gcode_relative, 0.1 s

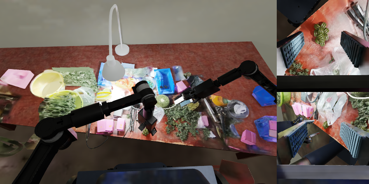R 422 -224 225, -12 70 -71, 12 -70 -71, 54. L 329 -35 87, 1 0 -100, 72 70 1, 61. Camera 65 18 946, 52 -2 -85, -4 -100 0

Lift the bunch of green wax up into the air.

T1 G91 G1 X0.0 Y0.0 Z0.0 A0.0 B0.0 C0.0 S56.0
T2 G91 G1 X-1.9 Y-0.7 Z-12.7 A-0.1 B0.2 C-0.4 S53.4
